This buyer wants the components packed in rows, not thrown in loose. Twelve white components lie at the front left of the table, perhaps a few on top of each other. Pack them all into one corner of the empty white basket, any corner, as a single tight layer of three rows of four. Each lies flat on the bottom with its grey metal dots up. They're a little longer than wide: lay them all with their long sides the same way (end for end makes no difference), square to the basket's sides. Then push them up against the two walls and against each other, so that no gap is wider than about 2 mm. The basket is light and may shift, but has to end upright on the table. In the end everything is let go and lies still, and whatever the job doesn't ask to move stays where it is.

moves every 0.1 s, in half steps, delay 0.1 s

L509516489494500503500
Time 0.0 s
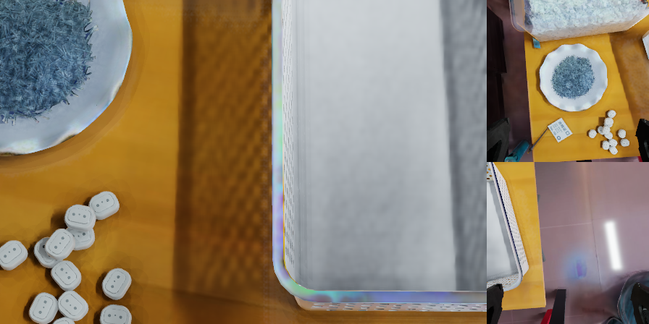C570 R580620295511589544596502472090 L449616333511588546596503471090

L515532478488502503500
L536574451475504507500
L548602430465502510500
L562620412459504513460
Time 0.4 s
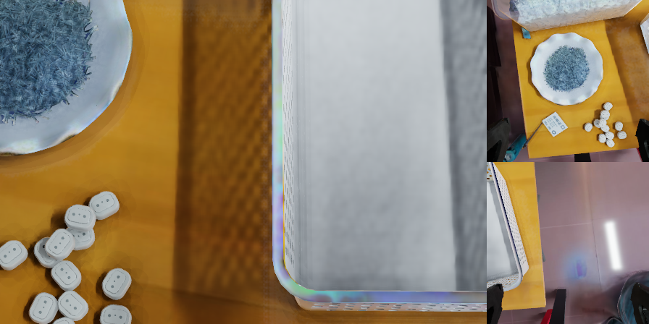C570 R580620295511589544596502472090 L454624329511592538594502467090

L563622410458502515460
L563624410458502515460
L564626413460502515475
L563634420458502517484
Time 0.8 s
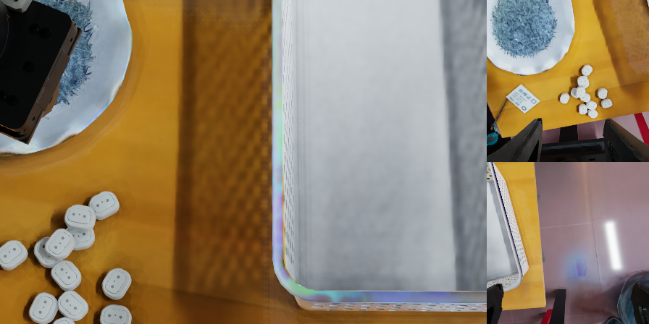C570 R580620295511589544596502472090 L466644314506599514591500458037

L565638423458504519500
L551638439460506519500
L536636451462506519500
L516604470471502514500
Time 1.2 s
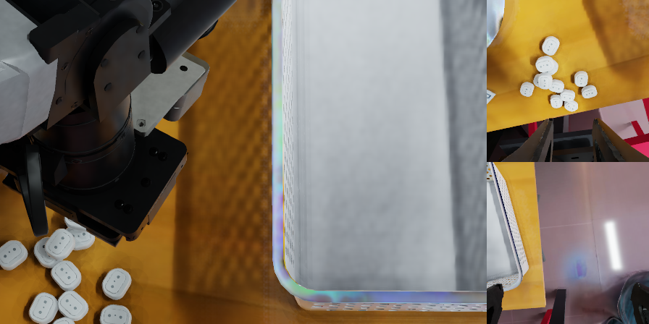C570 R580620295511589544596502472090 L476670301492599489586501449028

L503574479479500511500
L501536488488498503500
L499516488492498503500
L494506485492498503500
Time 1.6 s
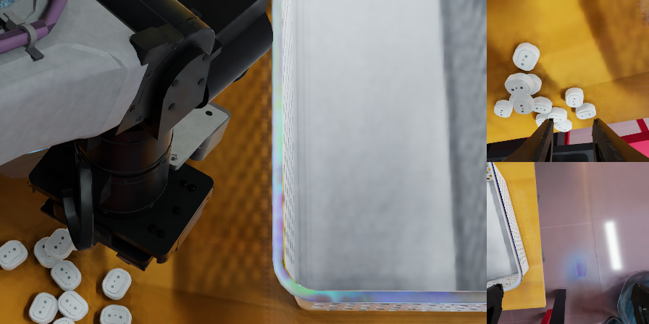C570 R580620295511589544596502472090 L478679301489598483586501449028

L492504483491498505500
L490504481491498505500
L490502481491498505500
L490502481493500505500
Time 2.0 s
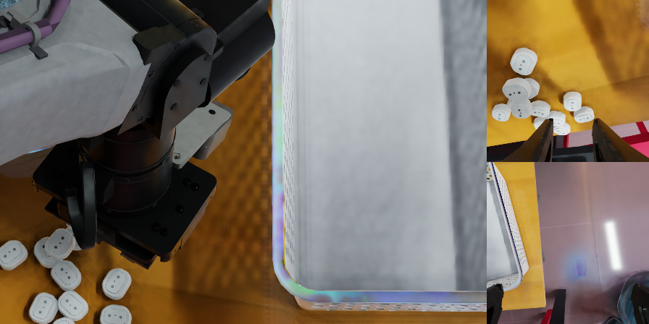C570 R580620295511589544596502472090 L478679301489598483586500450028

L490500483493500505500
L490500487495500505500
L493498491
L496498497
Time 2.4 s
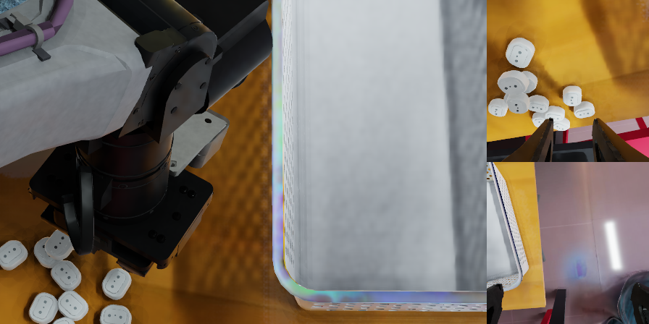C570 R580620295511589544596502472090 L477680299488597480587500450028

L498500498
hold
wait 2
L502514498
L501530496502502498500
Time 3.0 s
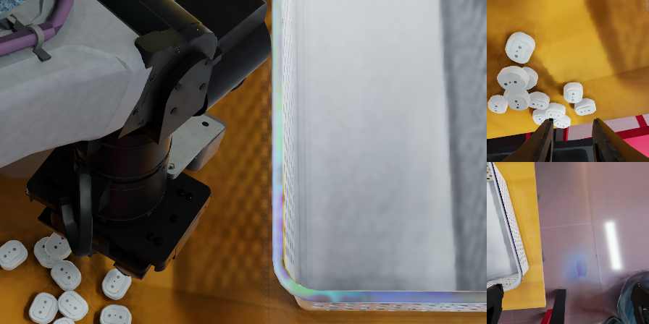C570 R580620295511589544596502472090 L477680299487597479587501450028

L499538492
L501540496
L506528503505500495500
L511520509505500495500
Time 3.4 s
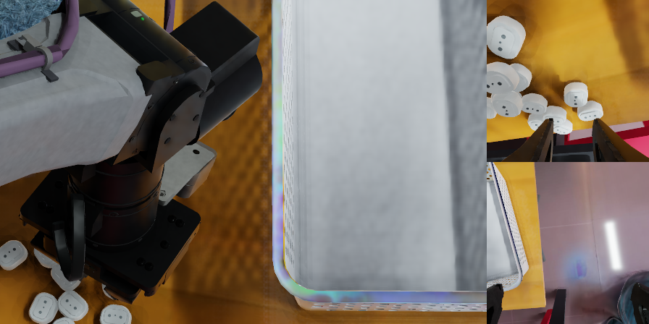C570 R580620295511589544596502472090 L474685295485596477586501449028

L514518512505500495500
L512522513505500495500
L509524511505500495500
L509524511505500495500
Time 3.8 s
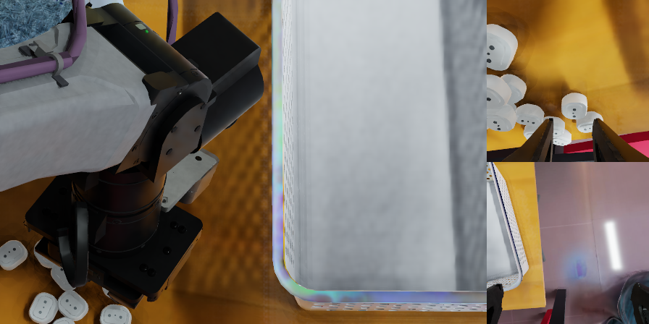C570 R580620295511589544596502472090 L475687295485596478586501449028

L509522511505500495500
L509520511503500496500
L509518511
L507518509
L507518509
L507516511
L507516509503500496483
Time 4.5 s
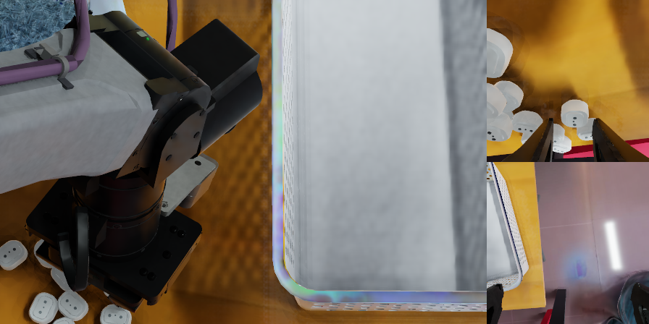C570 R580620295511589544596502472090 L475689295485596478586501449028

L507516509503500496483
L505516511504500498490
L501516512506500499495
L501516512506500499495
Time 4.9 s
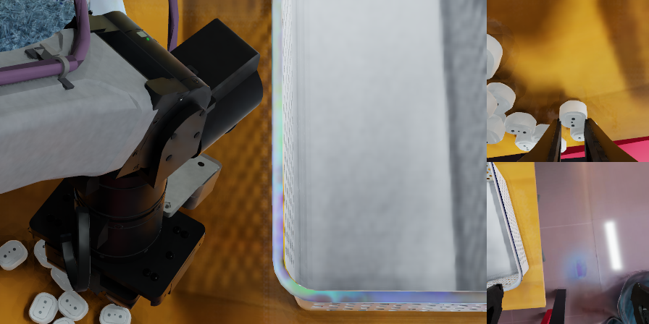C570 R580620295511589544596502472090 L476689295488596476586499450016

L501516512506500499495
L499498510504500501505
L497478506
L504438501501490506500
L510396497499478508500
L537358504502466504500
L551342502504456503500
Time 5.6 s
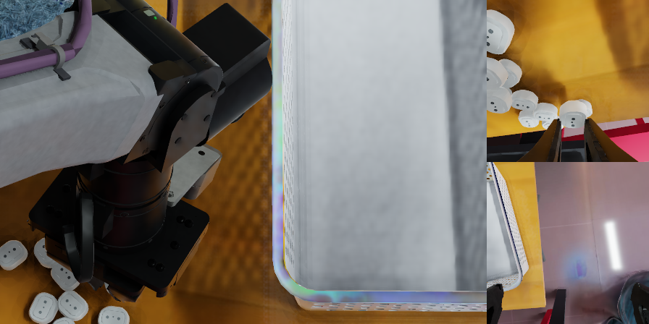C570 R580620295511589543596502472090 L477681295486596476589501454016

L580360496500450502500
L606382493500446502500
L632430492496446502500
L647470496495448505500
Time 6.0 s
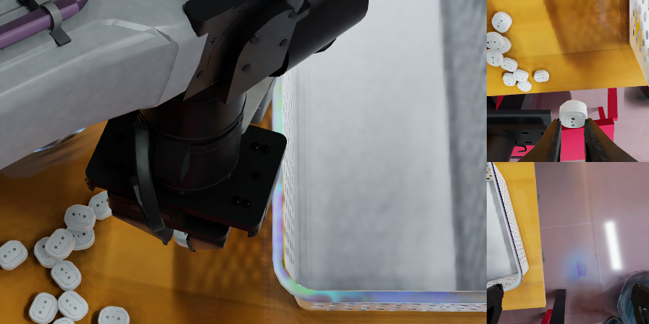C570 R580620295511589543596502472090 L493660297494597478596500472016

L641496499495452505500
L631502502498458502500
L597498504502468500500
L569494504502478498500
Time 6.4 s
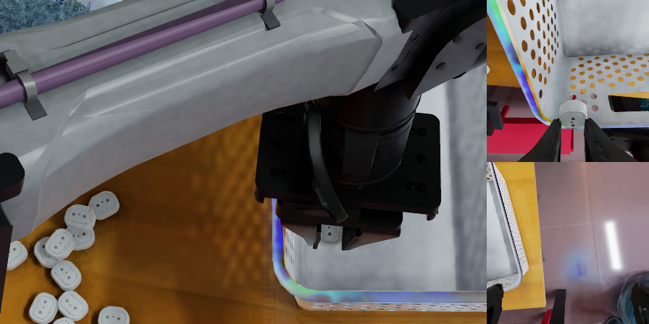C570 R580620295511589543596502472090 L515659297496597476600502490016

L537494505502484498500
L519494506500490498500
L511494505
L509494505
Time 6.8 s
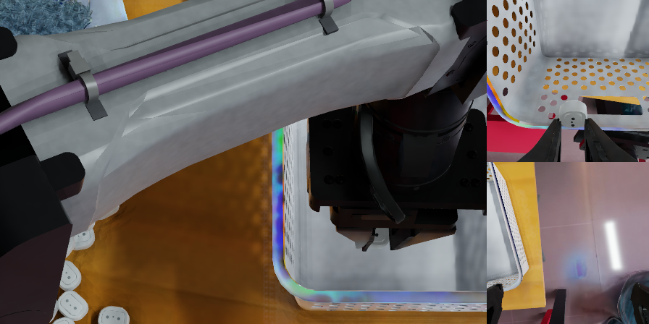C570 R580620295511589543596502472090 L520659297498597476600502498016

L509494507
L509494507
L507496507
L504498503
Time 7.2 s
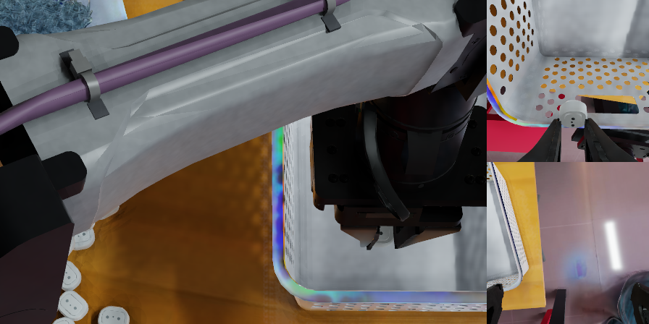C570 R580620295511589543596502472090 L521659297498597476600501498016

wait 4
L504514501
L508528501498500498500
L514570502493502495500
L521608503489502491500
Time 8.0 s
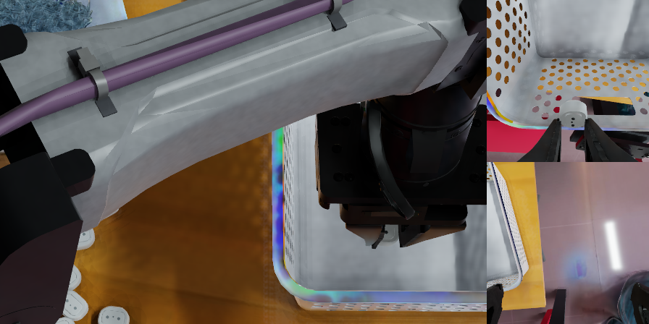C570 R580620295511589543596502472090 L522660297499597475600501498016

L516626500489502493500
L513622504491502493500
L511586505497502490500
L509558507501502490500
